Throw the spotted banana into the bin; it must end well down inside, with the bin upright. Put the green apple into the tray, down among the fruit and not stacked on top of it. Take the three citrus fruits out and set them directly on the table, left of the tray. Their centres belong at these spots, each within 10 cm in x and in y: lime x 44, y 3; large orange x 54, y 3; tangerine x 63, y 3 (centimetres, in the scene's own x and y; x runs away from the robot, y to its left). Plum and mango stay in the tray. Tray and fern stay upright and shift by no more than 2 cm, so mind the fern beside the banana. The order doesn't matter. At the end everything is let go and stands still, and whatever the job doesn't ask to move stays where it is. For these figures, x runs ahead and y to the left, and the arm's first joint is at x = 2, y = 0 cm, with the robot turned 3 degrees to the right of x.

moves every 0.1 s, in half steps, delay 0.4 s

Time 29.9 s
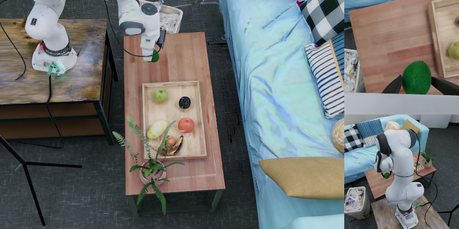C563 R475899540499600501487500401068e409745529

R521568497
R526548499
R528534503
R526520504
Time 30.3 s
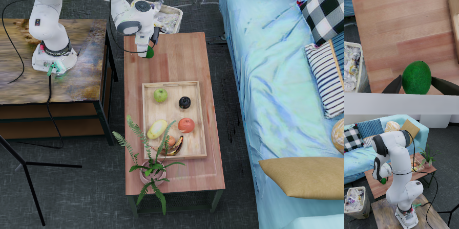C563 R470911547499600501486500401068e416749532

R526512504
R523508503
R522506501
R521506502
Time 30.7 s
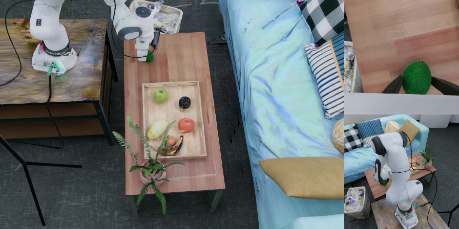C563 R470917547499600501486501401068e422754533

R521506502
R519506502
R519506502
R516506501
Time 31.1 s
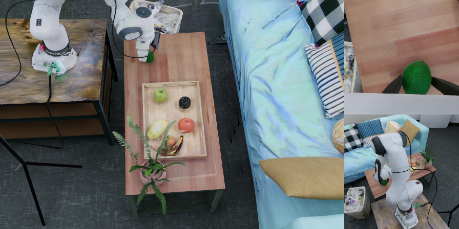C563 R471917547499600501486501401068e422754533

R513506500
R512506501
R509506500
R506504499
R504502500
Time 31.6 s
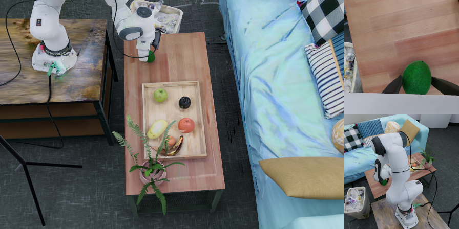C563 R472917547499600501486501401068e423754533

hold
hold
hold
hold
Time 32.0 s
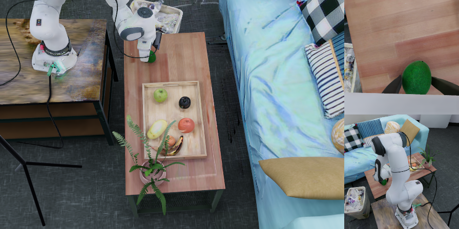C563 R473918547500600501486501401068e423755533

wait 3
R497500499500500500514
R497500499500500500513
R497500499500500500511
hold
hold
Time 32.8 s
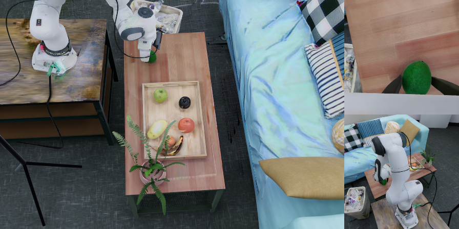C563 R474918547500600501486501401068e424755533

hold
hold
hold
R497490499
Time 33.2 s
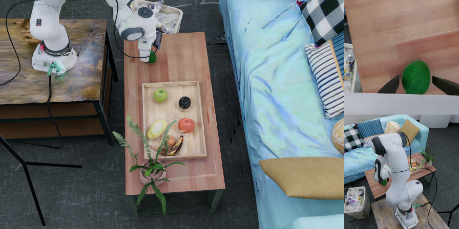C563 R473918547500600501486501401079e423755533

R497478499
R497448499
R497418499
R501392488
R502378475
R514388434498496501500
R525406401497494503500
R541434367498494505500
R556456353501494506500
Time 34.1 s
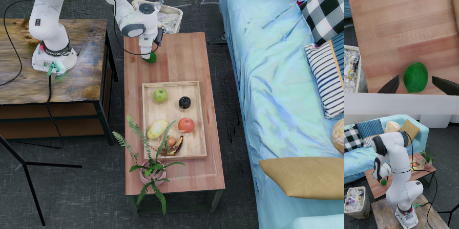C563 R476910548500600501486501401079e418751531

R571476347501492506500
R579490345501492508500
R583502350501490508500
R589510352502490510500
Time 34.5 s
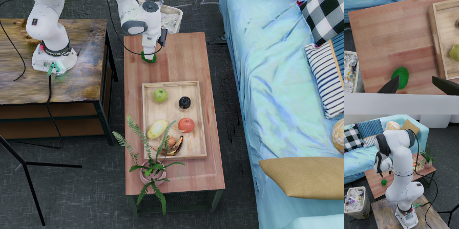C563 R481898533499600498486498401079e409745528

R591514353502488510500
R594514349502488510500
R596514349501488508500
R597514346501488508500
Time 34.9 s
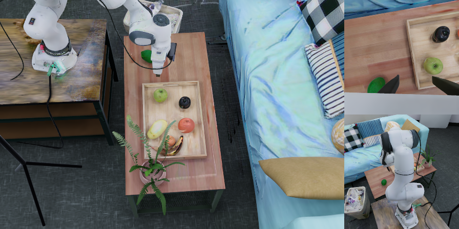C563 R491894508497600495488495401079e412747521

R597516346501488508500
R598518343501488508500
R592522355501490508500
R588528365502490505500
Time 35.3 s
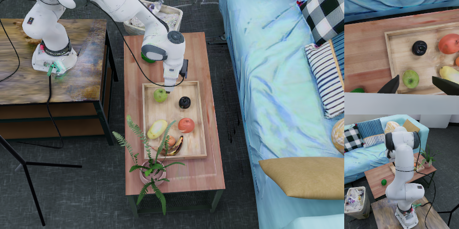C563 R504894482492599493491492401079e421756512

R575532394503490503500
R563534416505492502500
R547534444505492502500
R537532461505492502500
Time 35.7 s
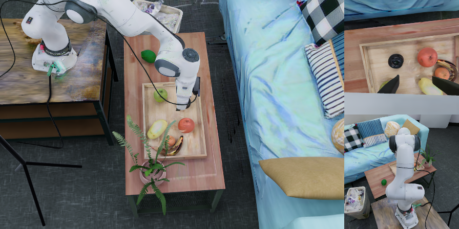C563 R515895459489599491493490401079e428768504

R527526477506492499500
R518522487506494499500
R513514494506494499500
R507508497506494499500
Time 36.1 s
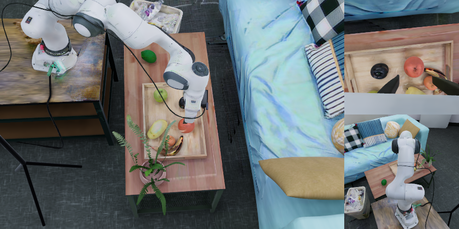C563 R521899449488599490494489401079e433777499

R506502499506494499500
R504502500506494499500
R504502500506494499500
R503502501506494499500
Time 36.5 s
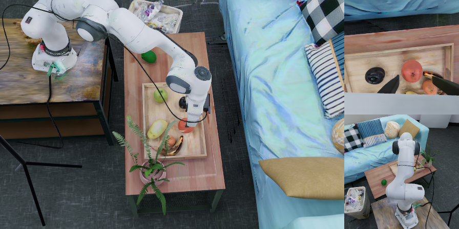C563 R523902446488599490495489401079e435782498

R503502501507494501500
R503502501507494501500
R504502500506494499500
R505504502506494499500
R505504502506494499500
R505504502506494499500
R505504502506494499500
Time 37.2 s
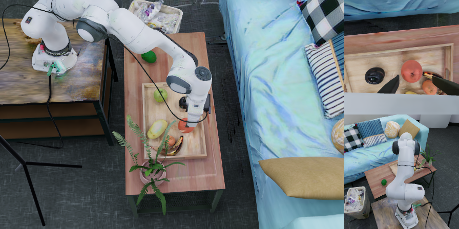C563 R523901446488599490495489401079e435782498

R505504502506494499500
R505504502506494499500
R503504503506494499500
R503504503506496499500
R502502505
R503500507
R504500509
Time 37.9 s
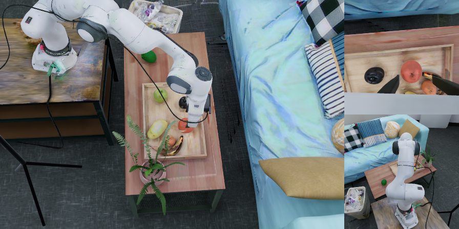C563 R523901446487599490496489401079e435783497

R504500509
R504500509
R502500510
R501500508
